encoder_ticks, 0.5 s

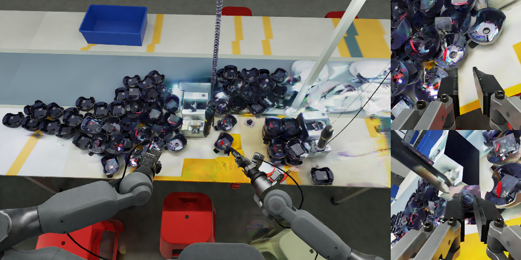R joints -46 29 -11 124 110 6 24, 529 -107 159, 82 47 -34, 6 -65 -76, 14. L joints -71 -27 109 -134 -123 24 -53, 472 224 192, 65 2 -76, -28 -92 -26, 16. Camera 64 43 1148, 49 1 -87, 3 -100 0
1527,2377,1927,3454,3298,2121,2324,14,1241,1745,3290,519,646,2322,1444,16

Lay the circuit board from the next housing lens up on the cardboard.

1810,2471,1882,3279,3311,1798,2628,0,1295,1731,3372,590,769,2364,1427,17
